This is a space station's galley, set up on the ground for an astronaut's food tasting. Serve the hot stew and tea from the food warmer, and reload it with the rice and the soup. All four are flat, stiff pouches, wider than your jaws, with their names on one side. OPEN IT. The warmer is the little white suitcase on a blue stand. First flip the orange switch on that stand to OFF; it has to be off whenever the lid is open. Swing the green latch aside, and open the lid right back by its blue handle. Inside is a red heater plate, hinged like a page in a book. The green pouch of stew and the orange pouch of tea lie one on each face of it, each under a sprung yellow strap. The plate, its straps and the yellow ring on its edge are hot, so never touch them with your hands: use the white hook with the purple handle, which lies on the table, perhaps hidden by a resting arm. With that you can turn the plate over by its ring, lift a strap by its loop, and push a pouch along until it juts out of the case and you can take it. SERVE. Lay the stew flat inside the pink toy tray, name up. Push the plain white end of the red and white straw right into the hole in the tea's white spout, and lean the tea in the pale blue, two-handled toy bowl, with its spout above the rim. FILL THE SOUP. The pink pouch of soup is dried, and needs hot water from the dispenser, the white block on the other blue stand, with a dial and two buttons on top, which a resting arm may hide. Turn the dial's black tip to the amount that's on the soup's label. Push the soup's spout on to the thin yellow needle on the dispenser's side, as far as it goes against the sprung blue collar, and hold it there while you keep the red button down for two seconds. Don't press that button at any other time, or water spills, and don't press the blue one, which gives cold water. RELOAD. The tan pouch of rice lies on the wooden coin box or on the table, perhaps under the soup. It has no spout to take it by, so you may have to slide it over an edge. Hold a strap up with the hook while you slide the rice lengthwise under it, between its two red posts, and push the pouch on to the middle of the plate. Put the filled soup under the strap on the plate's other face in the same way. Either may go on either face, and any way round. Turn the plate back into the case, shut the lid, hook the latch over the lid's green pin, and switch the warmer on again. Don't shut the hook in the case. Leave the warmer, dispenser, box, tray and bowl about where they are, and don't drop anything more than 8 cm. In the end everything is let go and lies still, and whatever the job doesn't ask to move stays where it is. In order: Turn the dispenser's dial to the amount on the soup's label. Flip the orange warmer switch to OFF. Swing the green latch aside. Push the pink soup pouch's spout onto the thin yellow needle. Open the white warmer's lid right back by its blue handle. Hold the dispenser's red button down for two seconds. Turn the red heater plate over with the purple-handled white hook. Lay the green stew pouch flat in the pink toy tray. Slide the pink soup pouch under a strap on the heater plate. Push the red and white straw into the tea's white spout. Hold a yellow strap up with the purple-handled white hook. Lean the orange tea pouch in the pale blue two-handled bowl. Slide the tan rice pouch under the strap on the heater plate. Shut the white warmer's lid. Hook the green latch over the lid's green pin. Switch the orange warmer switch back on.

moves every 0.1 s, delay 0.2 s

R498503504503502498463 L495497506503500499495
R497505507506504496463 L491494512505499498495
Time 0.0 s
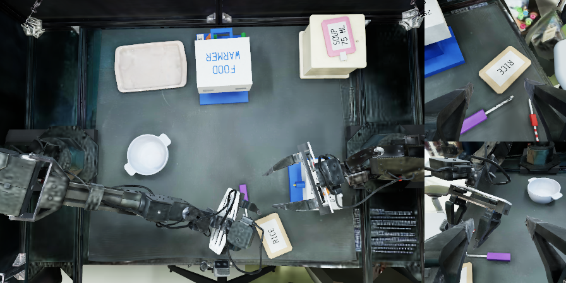C586 R527660235407525471473512596063 L524686202575559471468494406062

R495511513512507490477 L483483525511498496500
R494513515516508486495 L477473536516497493500
R501518515519507478500 L472471549522496494500
R502510508513504485500 L480479537516497497500
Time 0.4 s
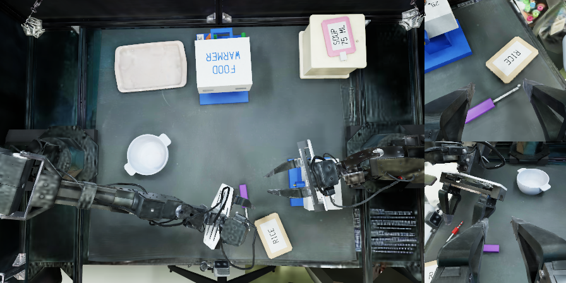C586 R527664239409536481480503598027 L519687208576561478469504405058

R508512505512503481500 L477481543516495499500
R519514501513499475500 L472482557519493503500
R532517495516495467500 L467480572525492505500
R543514486513490464500 L466483577523491510500
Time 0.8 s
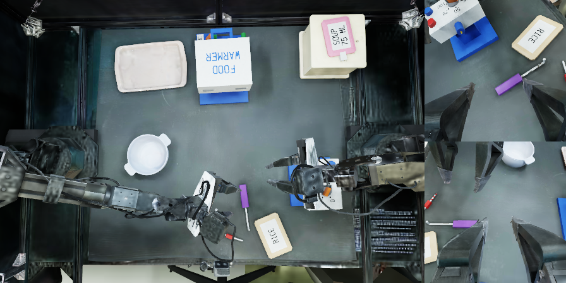C586 R530671244420560496484486598027 L510682221578563495470530409058

R548509482511486464500 L466486576522492513500
R553502478508482464500 L468489576517492517500
R557497475506480464500 L469490577514492519500
R555491476504480468500 L473490578509493521500
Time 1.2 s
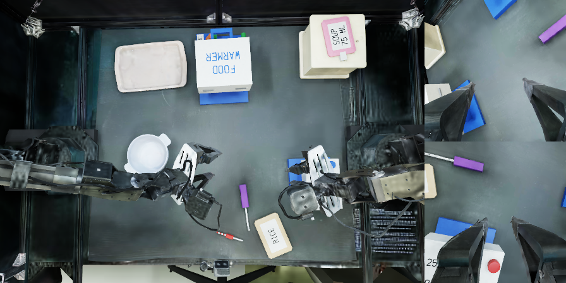C586 R545677241455589502463479590027 L497680246567571521468553421058

R551488478502480472500 L477488578506494522500
R537487483500485480500 L481491578500496522500
R526488487499489486500 L483495578495497522500
R512491492499494493500 L485499579489500519500
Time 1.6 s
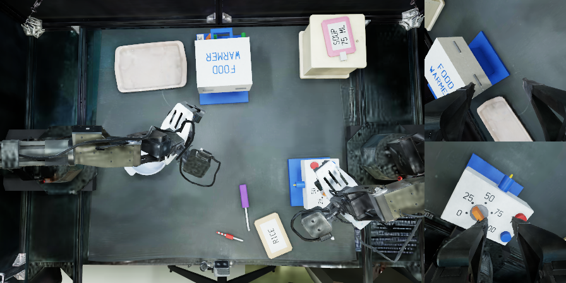C586 R563675234493600502437494577027 L486679273543584534455552428058

R504493495499497498500 L488501578485503516500
R500495496 L491503579482508510500
R499495497 L493504578480511504500
R498495497 L497507577481515497500
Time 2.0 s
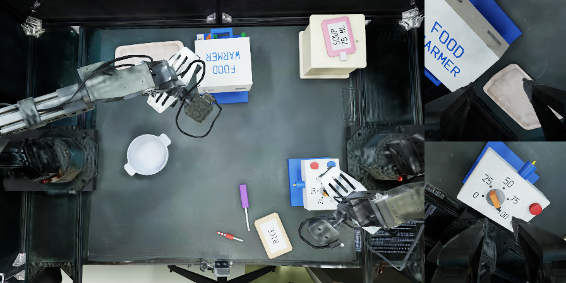C586 R568674233503600502432500573027 L479679299522595521438530427058

R498495497 L501510575482517493500
R498496497 L505514561486515491500
R500498498 L507517549489512491500
L507514531494507493500
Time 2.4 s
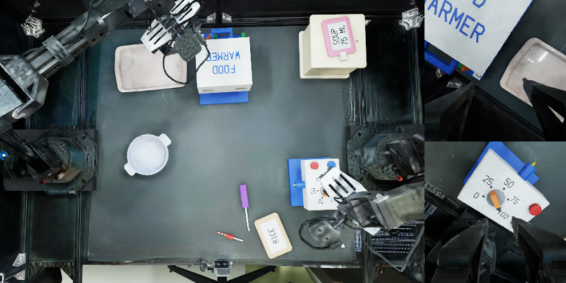C586 R568673232502600501431500573027 L477682325524597494423515438058

L507510518498503495500
L505502509500500496500
L503497507
L501494506
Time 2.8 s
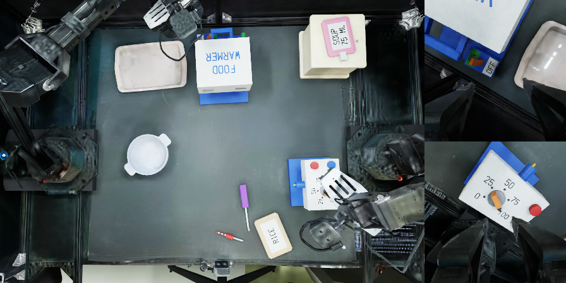C586 R568673232502600501431500572027 L478688335528595484418515445058

L500494506
L500494507
L500494507
L500495505
L500497503
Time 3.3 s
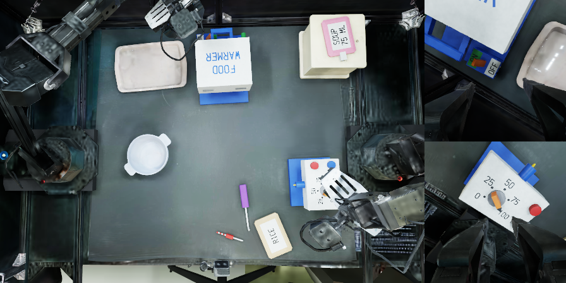C586 R568673232502600501431500572027 L478688335529594484418516444058

L500498501
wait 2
R500505500500494500495 L505506500
R499510498500488501495 L510513500500500501500
R500520497501481501500 L516523498
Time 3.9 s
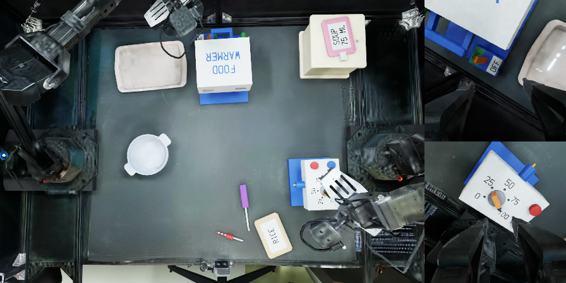C586 R568673232501600501430500572026 L479688336531594485419517444058

R501527497501476501500 L520527496499500502500
R501529498501480500500 L521527493
R502528499501486499500 L520526492
R502522500501493499500 L515525493
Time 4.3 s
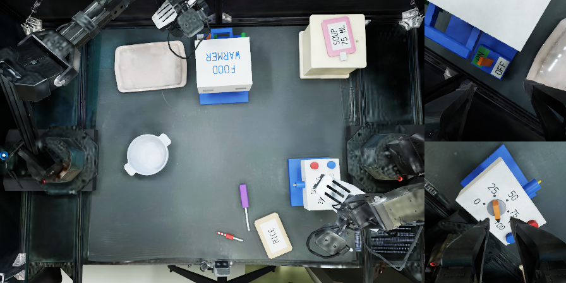C586 R567678230498600500415499553023 L483694338530594485420516443058

R503516501501497499500 L512522493
R503510502 L509518493
R503506502 L508518492
R503505502 L506513491
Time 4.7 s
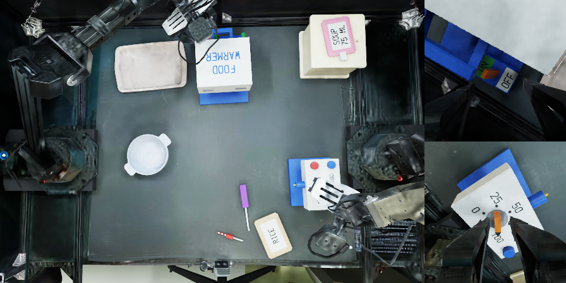C586 R566684229498600500411498546023 L487702337530594485420516443058

R503505502 L503509491
R503505502501499498484 L503506491
R502503501501499499484 L502506491
R501501500500500499493 L502506491
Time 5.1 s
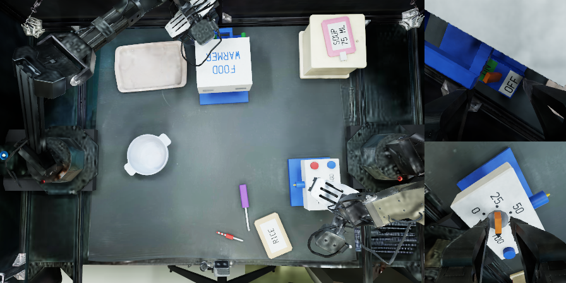C586 R567685230498600500411498545019 L488704337530594486420517443058

L502506491
L502505493
L501502496
R501501501500494500500 L497502498
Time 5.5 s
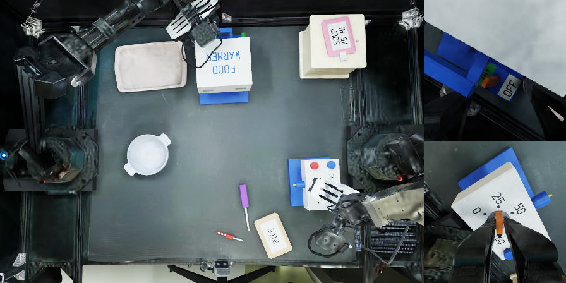C586 R567685230499600500411499545008 L488705336530594485419516443058

R501501500501489500500 L495500499
R501501500501477500500 L493497500
R502501500501467500500 L491493502
R502501501501458500500 L489489503
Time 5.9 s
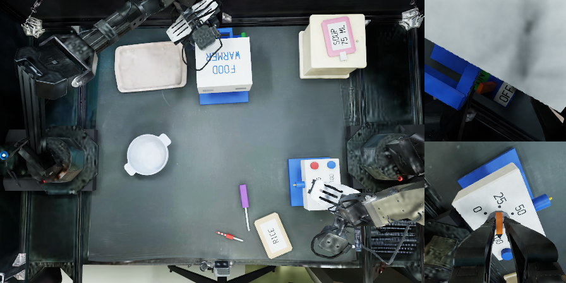C586 R567685229499600500406499535008 L488707334528594483419514443058

R502501500501452500500 L487487504
R501501501501454500500 L486489504
R501501501501459501500 L487490505
R500500501500471501500 L490491505
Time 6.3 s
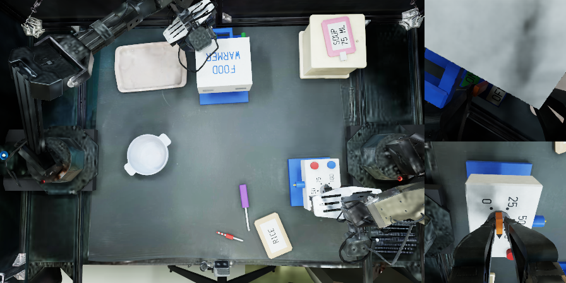C586 R568685228500600500402500480008 L485707333528594483419514443058

R499500501500480501500 L492491505
R498501501500490501500 L494492505
R498501500500496501500 L494492505
R498500500 L495492505
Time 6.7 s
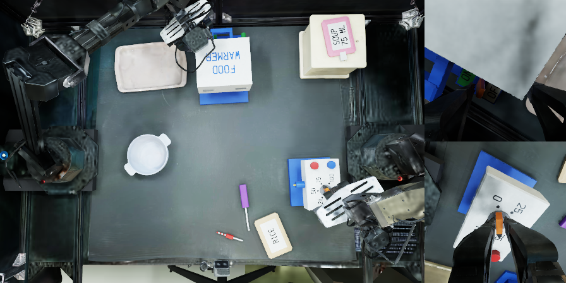C586 R569685228500600500415500447008 L484707333529594483419515443058

R498501500 L494492505
R498501500 L496493505
R498501500 L497494505
R498501500 L499496503
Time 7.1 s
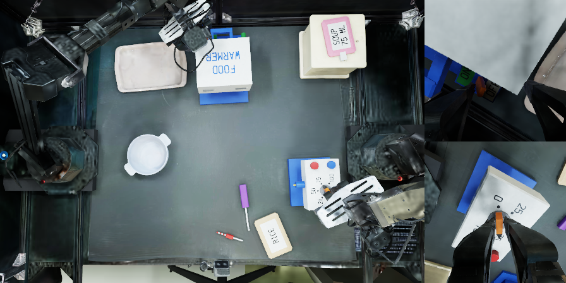C586 R569685228500600500416500445008 L483706334529594483419515443058

R498501500 L501498501
R498501500 L502499499
R498501500 L502499499
R498501500
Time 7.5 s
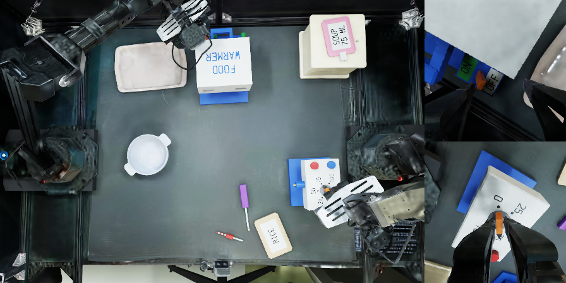C586 R569685228500600500416500445008 L482705335529594484419515443058

R498501500
R498501500
R498501500
R498501500
R498501500500500501516 L501497500
R498501500500500501516 L500495501
R499500500500500500511 L497485502
L496475504501500500500
L495461506501495499466
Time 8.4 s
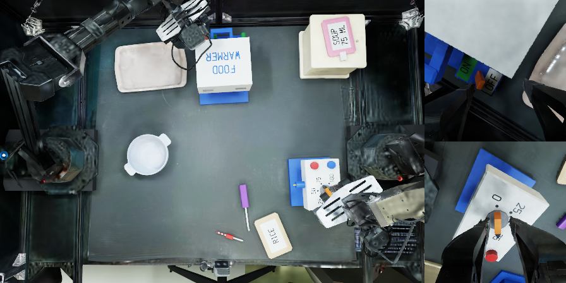C586 R568686228499600501416500445023 L481704334529594484419515443058

L493452508500490499466
L497447507496478498479
L503447505494468497500
R499495500 L510458501492459495500
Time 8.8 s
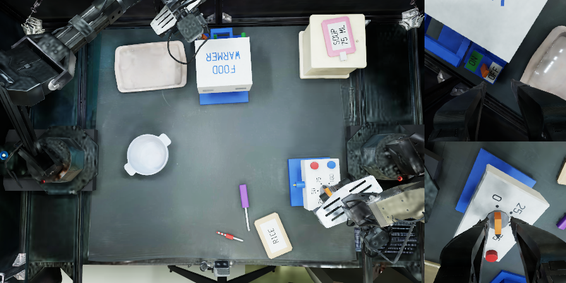C586 R568686228499600501417500445024 L480691334530594485424514437027

R499490500 L516468499491453494500
R497482504499502499500 L518487496491454494500
R496476507498503499500 L518504493491458495500
R492477516496508499500 L515513493493470496500
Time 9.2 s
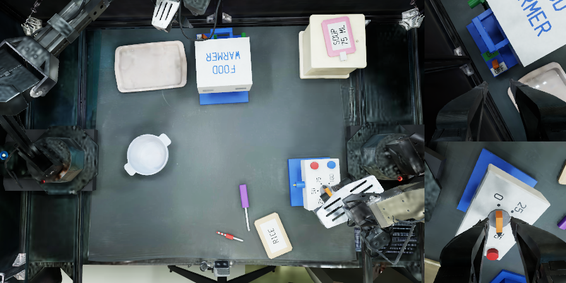C586 R568684228501600501417501445024 L486676335540591494468508405025

R489480523494512499500 L511514496496480497500
R485487533492518499500 L505510499498490499500
R483492538490521499500 L502505499499496499500
R481496543489524499500 L501504499
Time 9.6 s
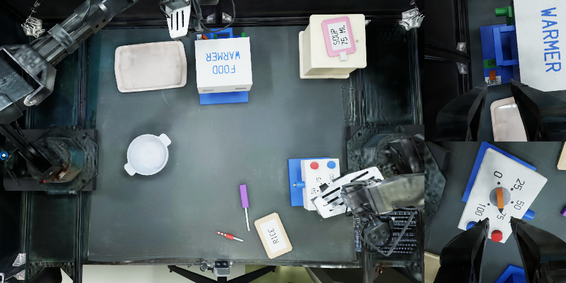C586 R566678235504600496412501453024 L492678334545589502504500400025

R480497545488525499500 L502502499
R478498549487527500500 L502502500
R478498553487529500500 L502502499
R475497558486532501500 L502502499
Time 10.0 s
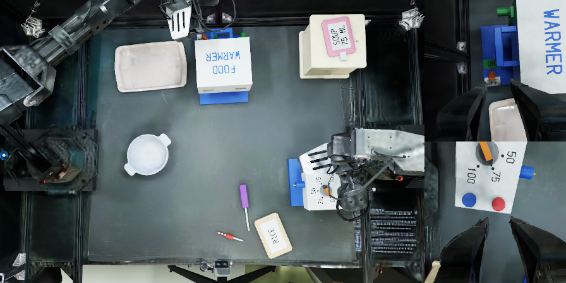C586 R559677250503598482402499480024 L492679334545589503506500400025

R473497561485534502500 L501502499
R471497566485536504476 L501502499
R470497568484537505476 L501502499
R470497570484538506489 L500502500
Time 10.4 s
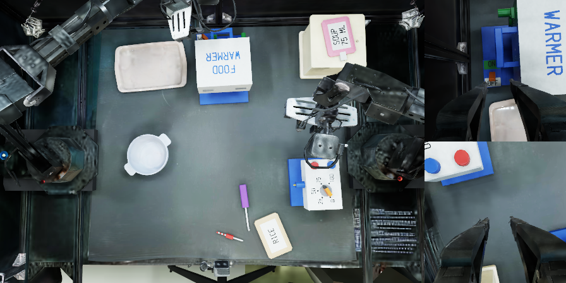C586 R551678272493594466402500520018 L492679334546589503507500400025

R470496570485538507500 L500502500
R469496571486539508500
R468494572487539509500
R468493573487540511500
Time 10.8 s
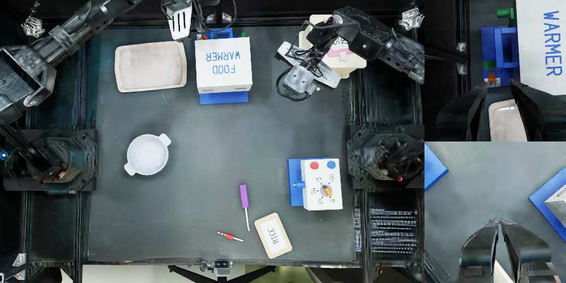C586 R541679296470585457421503562000 L492679334546589503507500400025

R469493573488540512500
R470493571490538512500
R470493567491536512500
R472494552493528510500
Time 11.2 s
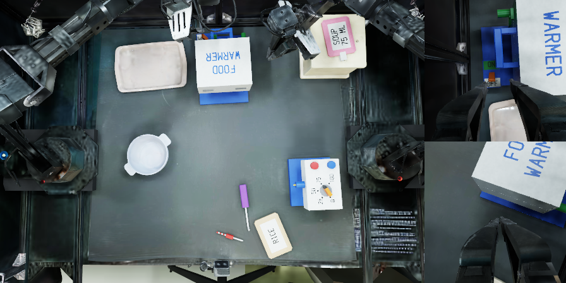C586 R531680321443574465459511591000 L492679334546589503507500400025

R474495540496522509500
R480495523499513506500
R485494511500506504500
R490491503501502503500
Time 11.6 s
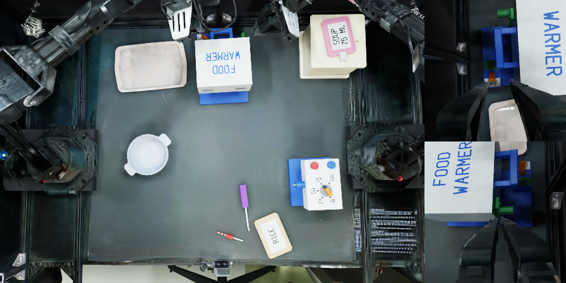C586 R522683338428566480489517598000 L492679334546589503507500400025

R493489501
R495488500
R496488500
R496489500
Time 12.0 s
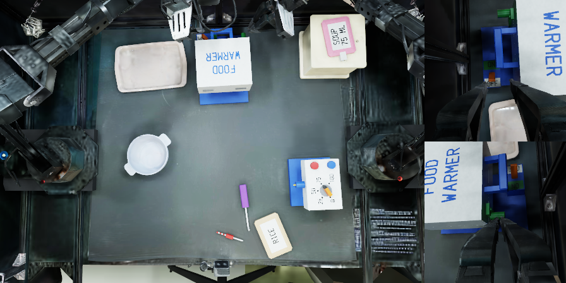C586 R521684339426565482492518598000 L492679334546589503507500400025

R496489500
R496489500
R497489500
R498491500
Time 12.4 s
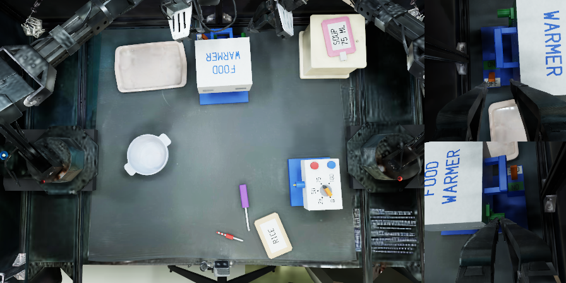C586 R520684339426565482492518598000 L492679334546589503507500400025

R499493500
R500496500
R500498500
hold
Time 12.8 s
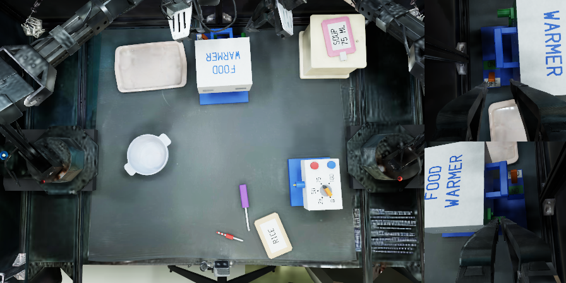C586 R519682339425564483492517598000 L492679334546589503507500400025

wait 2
R496504502500501500500
R492509504501502501500
R488512503501502502500
R487517501
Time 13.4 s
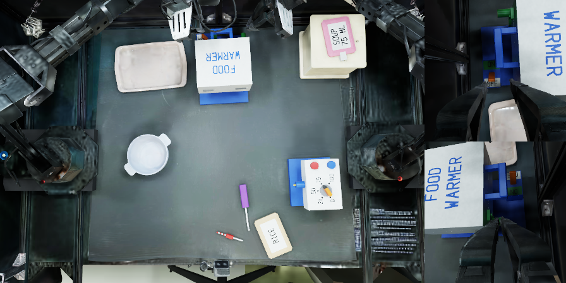C586 R519681340424564484493516598000 L492679334546589503507500400025

R489519499
R490519498
R494514500
R498511499
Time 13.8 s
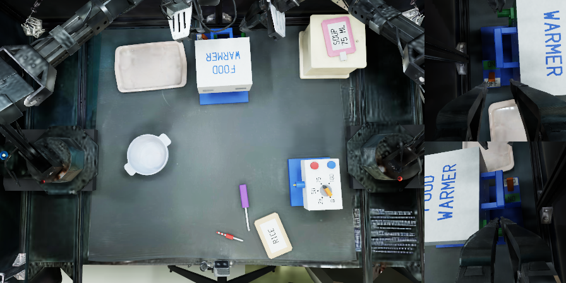C586 R515684340423562486494515599000 L492679334546589503507500400025

R502511500
R504513500
R507515500
R510517500
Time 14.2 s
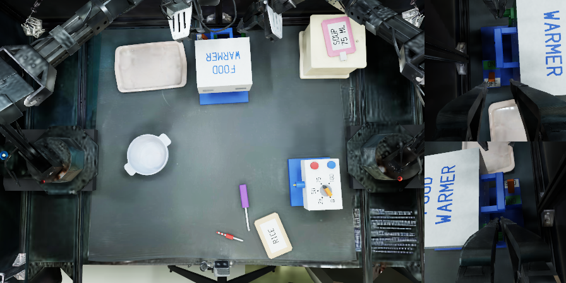C586 R513684340423562486494514599000 L492679334546589503507500400025

R511519499
R512518501
R510516502498502498500
R508514501498501498500
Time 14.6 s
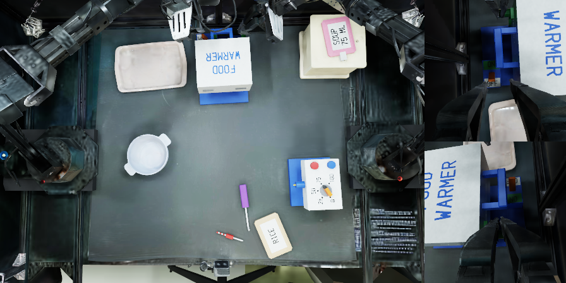C586 R514686339423562486493514599000 L492679334546589503507500400025

R506512500
R506511500
R506511500
R506511500
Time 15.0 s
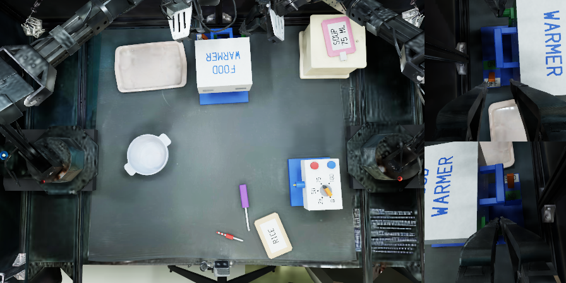C586 R515687340423562487494514599000 L492679334546589503507500400025

R505510500
R503508500
R502506499
R501505500
R500505499
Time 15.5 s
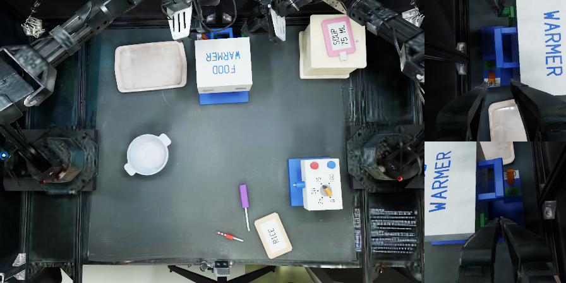C586 R516688340423562486494515599000 L492679334546589503507500400025

R500504499
R500504499
R500504499
R500504499
R500504499
R500504499
R500504499
R500504499
R502504499
R504504499
R506504499
R507503499
R503501499
hold
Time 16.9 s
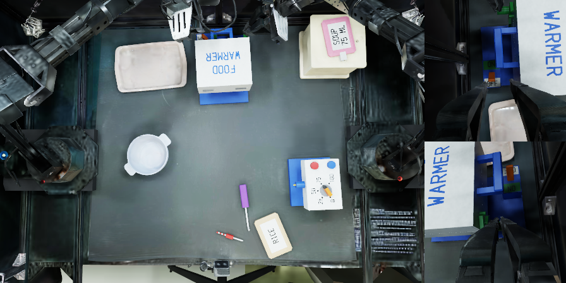C586 R518690340423563486494516599000 L492679334546589503507500400025

R499497499
R499497499
R498496499
R498497499
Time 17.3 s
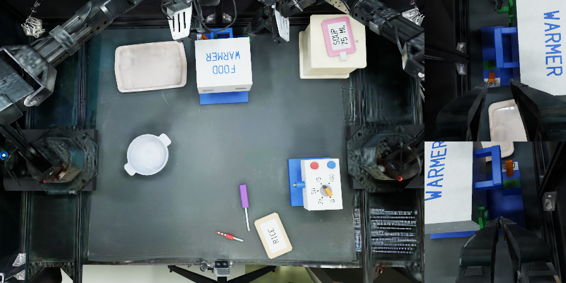C586 R519690340424563486494516599000 L492679334546589503507500400025

R498497499
R498497499
R499497500
R499497500
R499497500
R499497500
R499497500
R499497500
R499497500
R499497500
R499497500
R499498500
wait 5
R501497502
R502495503
R506487503500501500500
R510482503499502499500
R522479502497508495500
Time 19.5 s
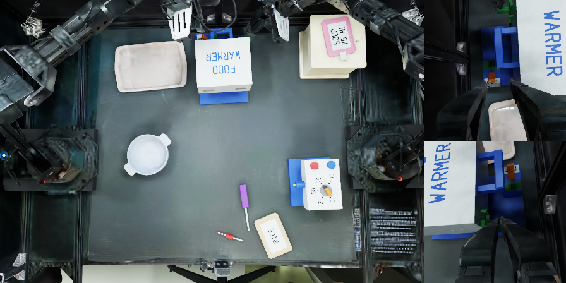C586 R519689340424563485494515599000 L492679334546589503507500400025

R533480500495513491500
R548487494492522485532 L509499499500500501500
R558497487489529480532 L516500500
R565503482488533477523 L524498500501500501500
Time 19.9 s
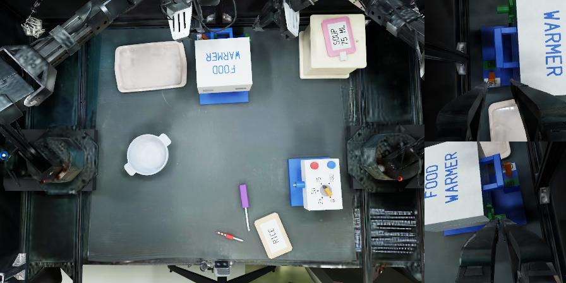C586 R526680339427567491506520598005 L492680334545589503507499400025

R568506480487534475505 L528498498501500501500
R570508480487534474500 L522502499
R571510480487534474500 L515505500
R573510479486535473500 L507503502
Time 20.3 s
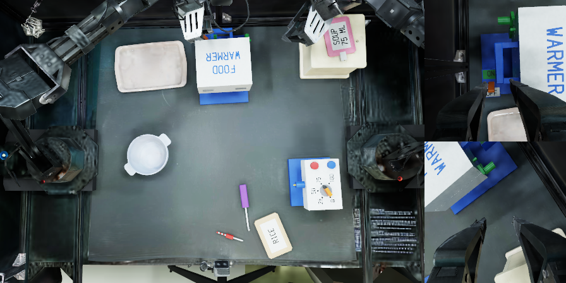C586 R547677332447585506551527582032 L499681334543590502508499400025

R573510478485535473500 L505498502
R568509480486532474500 L504495502
R562508481487529476500 L503495502
R548509486490521482500 L503495502
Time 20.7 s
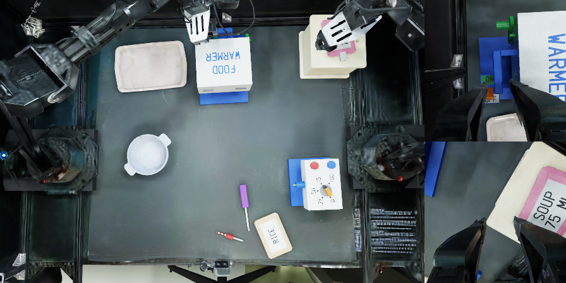C586 R571677324479597507587516546032 L501683334543590502508499400025

R535508490492514487500 L503496502
R521508495495508492500 L503497501
R512509498497504495500 L502498500
R508509499498502497500
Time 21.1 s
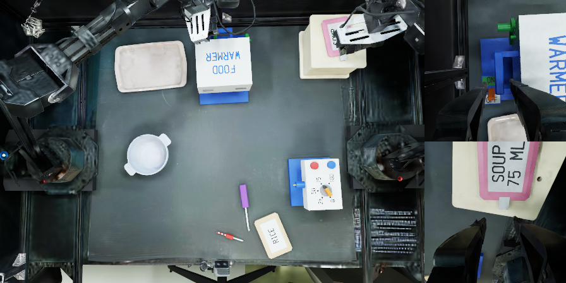C586 R584676320497600501597502522032 L502682334543590503508499400025

R507509499498501497500
R506508500498501497500
R506509500498501497500
R505508500498501498500
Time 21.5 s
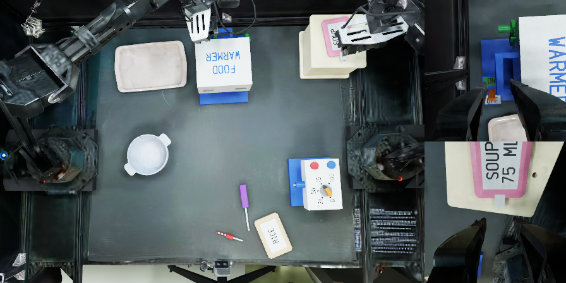C586 R585676319499600501598501521032 L502682334544590503508500400025

R503507500
R501504501
R500502501
R500501500
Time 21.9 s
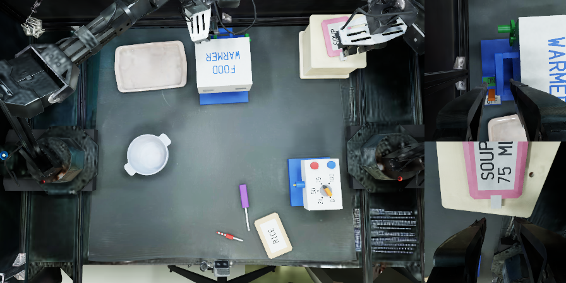C586 R586678319501600499598499520032 L502682334544590503508500400025

hold
hold
R499507500 L501502500
R498514500 L503504500499500500500
R498520501500501500500 L502502500
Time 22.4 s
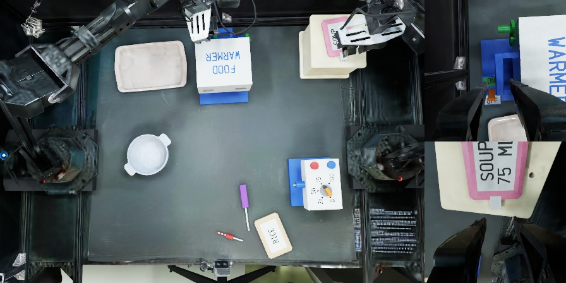C586 R587678319501600499598499520032 L502682334543590503508500400025

R497522501500502500500
R498519500 L503503499
R498516500 L504506500
R498511500 L506509500
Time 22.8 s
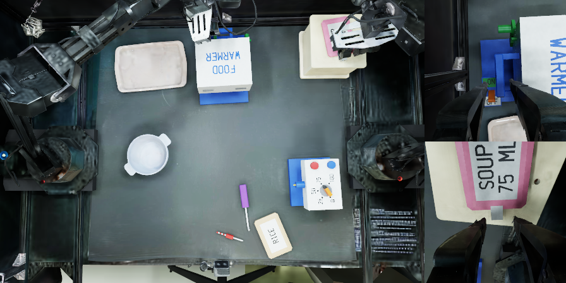C586 R586685320501600499598499518032 L503683335543590502508499400025

R498507501 L508510501
R499504500 L507510501
R499502499 L507509501
L505504500
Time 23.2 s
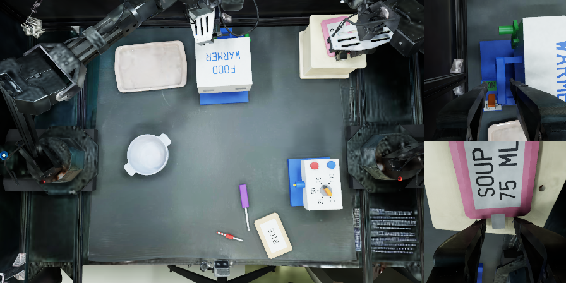C586 R586688320501600499599499517032 L504687335543590502508499400025

L503501500
L502499499
L502499499
hold
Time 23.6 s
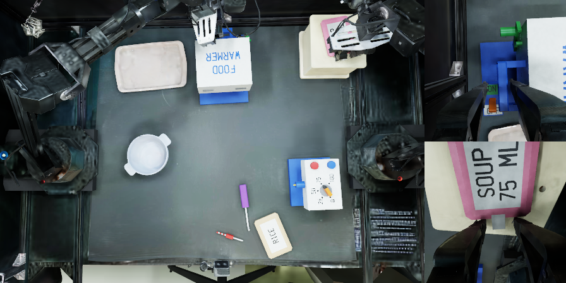C586 R586689320501600499598499517032 L505689335543590502508499400025

L501498500
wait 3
R499500500500500501468 L501500498500500499491
R499500499500500501468 L501501498500500499491
R499500500500500501482 L501503497500500500495
R499500500500500501485 L499503498
R499500500500500501485 L497504498
